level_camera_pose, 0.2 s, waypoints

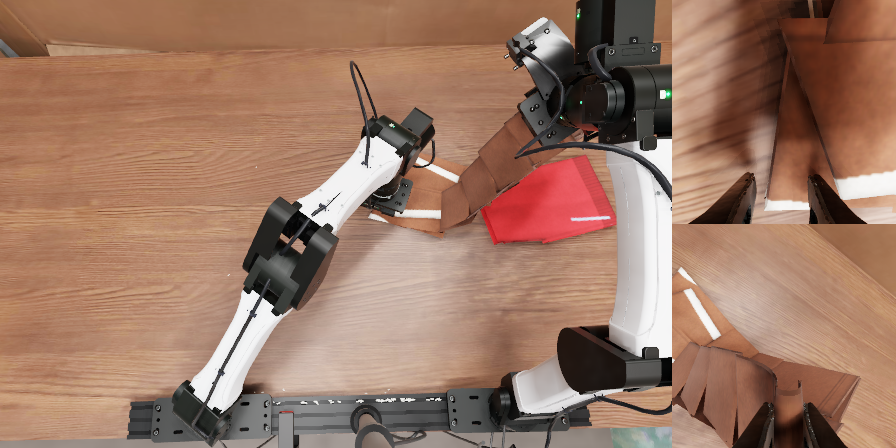R 278 559 367, 8 84 54, 81 -37 46, 11. L 76 884 344, -2 100 -3, 94 1 -34, 27. Camera 906, 0 94 33, 100 0 0
R569640342508584554581463546011 L519721336498600497594501466027

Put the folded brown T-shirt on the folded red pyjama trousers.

R569640342508584554581463546000 L519721336499600500594500466027
